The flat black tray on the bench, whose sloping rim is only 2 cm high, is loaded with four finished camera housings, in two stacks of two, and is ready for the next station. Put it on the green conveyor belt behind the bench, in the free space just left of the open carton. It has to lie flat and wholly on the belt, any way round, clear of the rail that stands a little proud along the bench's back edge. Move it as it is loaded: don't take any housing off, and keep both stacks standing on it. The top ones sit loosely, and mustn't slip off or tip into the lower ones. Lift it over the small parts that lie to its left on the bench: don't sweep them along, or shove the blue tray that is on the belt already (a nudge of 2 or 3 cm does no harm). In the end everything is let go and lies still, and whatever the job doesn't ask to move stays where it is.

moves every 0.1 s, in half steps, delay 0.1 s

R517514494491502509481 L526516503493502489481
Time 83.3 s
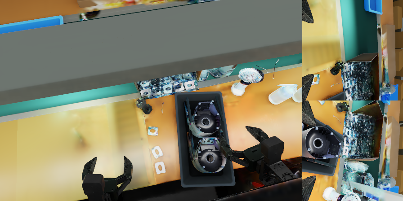C572 R571695289472559576594499535095e613621165 L464695268499559581600497503095e474623137

R532530490481504518481 L552534507485506480481
R533522496487504510485e538498517 L539520513492504485484e459524519
R533522498491504509476e549494523 L538516517496504487474e451522520
R536532491486500512481 L553536509490506487481
R546542488482502512486 L563538514488506482486
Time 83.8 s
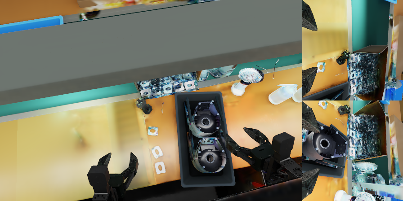C572 R577702286465564568593517532064e618621168 L476703269511566574599483500064e469629142

R545538494484504512477 L562538516488506482476e475538537
R543538494486504512481e535500525 L560538518490504483481e466538540
R543540494486504512486e541498528 L560540516490506485485
R543544492484502512478 L563542514488506482478
R539544495484504514482 L560540518488506482482
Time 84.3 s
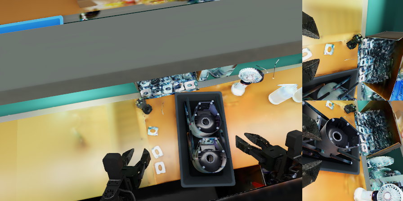C572 R587712284458569559591534526038e624622173 L492714272525571566595467499039e466638151

R541542497484504512487 L560540518488504482486e483536550
R536544499484504512495 L560540520488504482494e477534551
R534546503486504514500 L554544519490506485500
R532548502486504514500 L556542522490506485500
R526550505484504514500 L560542520488506482500
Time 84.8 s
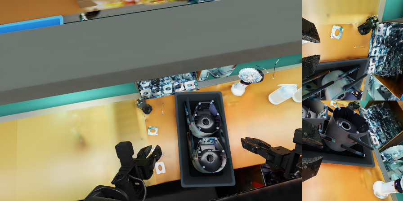C572 R595723282450570551586549516025e627627181 L506725276539572557588453499025e465646163

R517550510484504514500 L557542524488504482500e489530563
R510546513486502512500 L549540523490504485500e480524562
R507530511493502507500 L528530516493504491500
R498522512495502507500 L522522515495504491500
R492522511493502509500 L526522516495504491500
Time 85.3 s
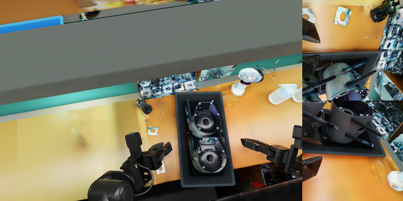C572 R597733283445570545581558509025e629633191 L517733280550571550582442501025e464652175

R492522513493502507500 L524522513495502493500e483510540
R492516513495500505500 L523516511495502493500e477506535
R493512507496500503500 L511518508496504497500
R497510508496502503500 L509512509497502496500
R497510506 L511510508
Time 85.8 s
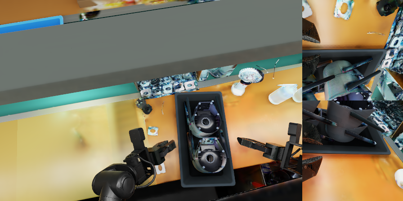C572 R595737285442570542578562504025e628636196 L522737282554570546578438502025e462653183

R495510505497500504500 L511510506499500496500e483502520
R495508505 L513510506499500496500e479500523
R497510506496500501500 L506514503496502499500
R499506504 L505506505
R499500504 L502502502
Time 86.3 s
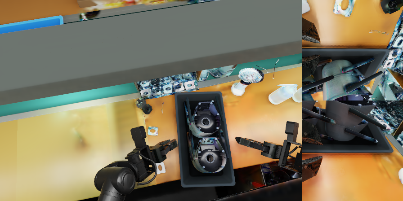C572 R594740286440570540577564503025e627638199 L524739284556570545577436503025e461654187

hold
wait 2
R489518509502500502500 L519518509
R476536517 L534536517500502498500
R467540520 L538536521
R465532522 L529534522
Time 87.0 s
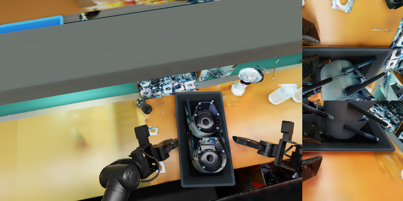C572 R591745288440569540576564503025e625640202 L529745286557569544576435502025e463655191

R467522518 L526522518e501502536
R468514512 L526512514e494500529
R475506507 L518508504
R478502501 L518504502
R484502500500502500490 L514502500500500500490
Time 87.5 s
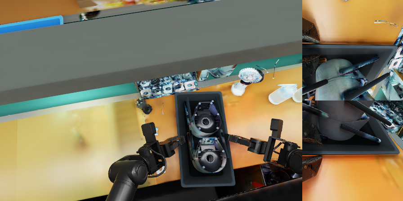C572 R585748291440569540576565503025e622643206 L535748289557569544576435502025e464656197

R486502498500502500490 L510500499500500500490e487498510
R492500497500500500486 L504500501500500500485e480498511
R494496499500500502490 L504498501502502500490
R492494499500500502484 L506494501500502500484
R490492501500500502488 L508490501500502498488
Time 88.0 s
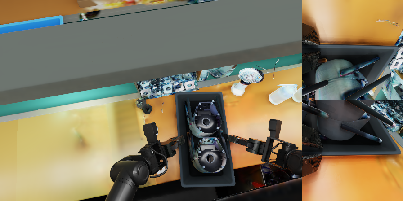C572 R585749290442570541577563502010e621644205 L534749288556570544577436503010e462655199

R490488503501498504490 L508486501500502498490
R490484503501498504490 L508482501502500498490e481496506
R492474503501500504490 L508472501503500496490e475496503
R494466503 L508464503
R494454503 L509452505
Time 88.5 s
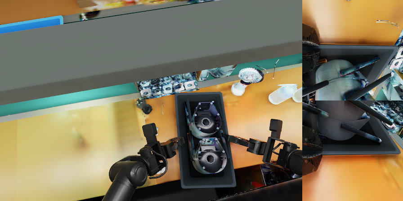C572 R584746290441570540577564501010e622642203 L534746288556570544577436503010e459655198

R494448499 L510444501
R494450497 L508446499
R494456497 L508452499
R494474499 L508470499
R494486503 L508482503
